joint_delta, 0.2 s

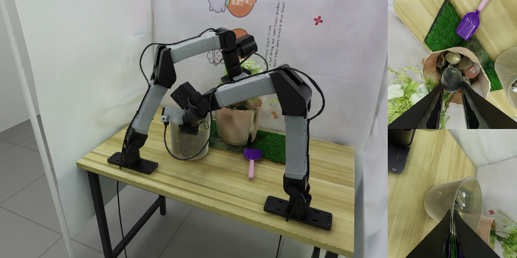R joints 87 99 73 -23 30 -39, 105 136 154, 53 55 -65, 68 18 71, 7. L joints -46 118 130 -83 -3 86, 322 -6 230, 27 -21 -94, -71 62 -34, 34. Camera -784 -325 676, 80 38 -47, 43 -90 0

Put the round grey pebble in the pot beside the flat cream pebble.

R500500500500500500495 L488511497531485577494
